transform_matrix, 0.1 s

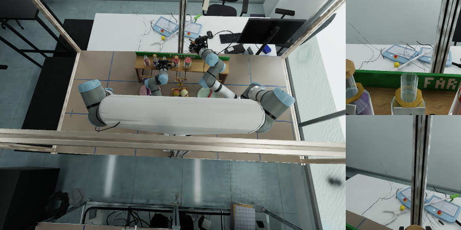R 664 -96 544, 83 36 -43, 39 -92 0, 32. L 632 143 313, 86 3 -51, 4 -100 0, 58. Camera -233 23 1540, 29 2 -96, 4 -100 -1
right matrix: 0.395 0.391 0.831 0.664 0.164 -0.920 0.355 -0.096 0.904 -0.004 -0.427 0.544; gripper: 0.032
left matrix: 0.508 0.039 0.860 0.632 0.019 -0.999 0.034 0.143 0.861 -0.001 -0.509 0.313; gripper: 0.058

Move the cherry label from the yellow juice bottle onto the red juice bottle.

right gripper: 0.018
left matrix: 0.502 0.046 0.864 0.634 0.029 -0.999 0.037 0.143 0.865 0.006 -0.503 0.315; gripper: 0.026
